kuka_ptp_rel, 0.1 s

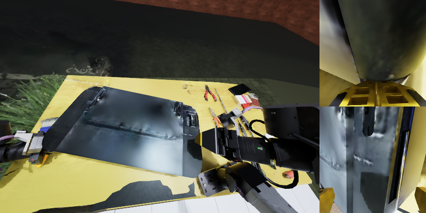R joints 1 33 36 -65 -36 33, 136 -301 163, 37 59 -71, -23 -68 -69, 88. L joints -17 114 32 34 63 45, 264 168 28, 3 -94 -33, -100 -4 0, 0. Camera 134 -117 454, 47 -22 -86, -24 -96 12

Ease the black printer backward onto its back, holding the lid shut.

R: PTP_REL {A1 -0.71, A2 -0.07, A3 -0.13, A4 -0.07, A5 -0.43, A6 -0.47}
R: GRIP(87.5)
L: PTP_REL {A1 0.02, A2 -0.15, A3 -0.12, A4 0.04, A5 -0.14, A6 -0.23}
